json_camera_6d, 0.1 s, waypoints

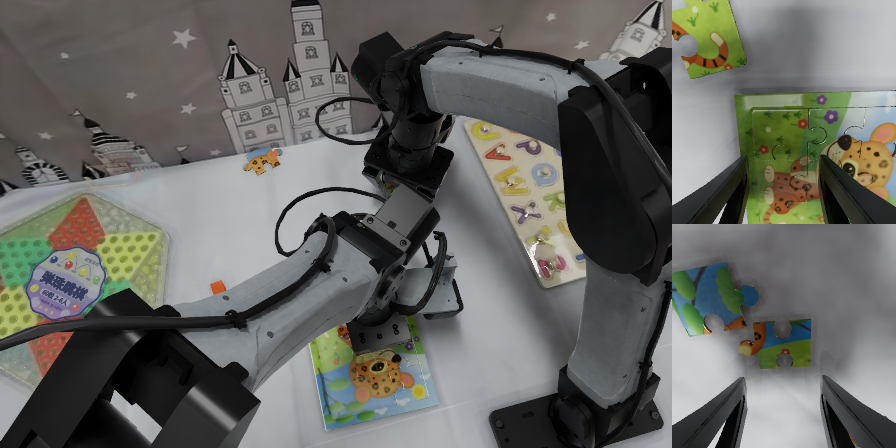R 94 -47 751, 0 45 89, 89 40 -20, 54. L 57 124 671, 19 41 89, 20 87 -44, 50. Camera 684, 0 -44 -90
{"right": {"position": [0.094, -0.047, 0.751], "rotation": [0.448, -0.799, 0.402, 0.894, 0.401, -0.200], "gripper": 0.054}, "left": {"position": [0.057, 0.124, 0.671], "rotation": [0.961, -0.265, -0.085, 0.202, 0.873, -0.443], "gripper": 0.050}}

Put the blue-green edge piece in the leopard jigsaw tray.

{"right": {"position": [0.096, -0.044, 0.765], "rotation": [0.450, -0.796, 0.405, 0.893, 0.401, -0.205], "gripper": 0.055}, "left": {"position": [0.051, 0.104, 0.655], "rotation": [0.962, -0.266, -0.065, 0.210, 0.870, -0.445], "gripper": 0.051}}
